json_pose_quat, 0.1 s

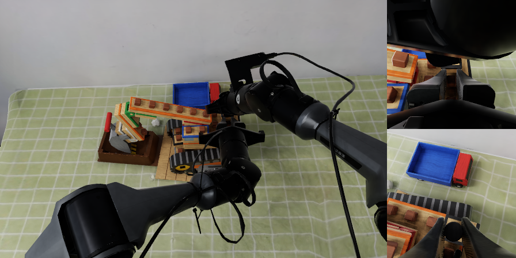R 432 -52 167, 54 25 -80, 33 -94 -7, 18. L 398 -53 132, 88 2 -48, 2 -100 -1, 13. Camera 13 -3 711, 54 5 -84, 1 -100 -5
{"right": {"position": [0.432, -0.052, 0.167], "rotation": [0.083, -0.938, -0.148, -0.304], "gripper": 0.018}, "left": {"position": [0.398, -0.053, 0.132], "rotation": [0.009, -0.860, -0.008, -0.510], "gripper": 0.013}}

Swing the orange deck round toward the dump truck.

{"right": {"position": [0.431, -0.048, 0.169], "rotation": [0.087, -0.936, -0.141, -0.312], "gripper": 0.003}, "left": {"position": [0.395, -0.050, 0.126], "rotation": [0.005, -0.867, 0.003, -0.498], "gripper": 0.000}}
